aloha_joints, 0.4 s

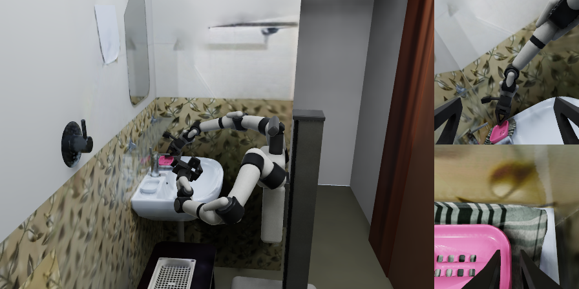R joints -78 47 -79 -48 87 25 -19, 651 -421 32, 71 9 -70, 12 -99 0, 18. L joints -41 60 -56 -116 43 -54 -32, 413 -2 192, -4 -92 38, -83 -18 -53, 89. Torso joints 417. Base. Camera 31 1564 849, 15 -93 -34, -99 -16 0
[-0.719, 1.044, -0.978, -2.023, 0.751, -0.935, -0.558, 0.98, -1.365, 0.827, -1.384, -0.831, 1.521, 0.433, -0.328, 0.20, 0.417, 0.000, 0.000, 0.000]

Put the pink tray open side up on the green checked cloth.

[-0.719, 1.044, -0.978, -2.023, 0.751, -0.935, -0.558, 1.00, -1.408, 0.893, -1.431, -0.947, 1.546, 0.433, -0.299, 0.21, 0.417, 0.000, 0.000, 0.000]
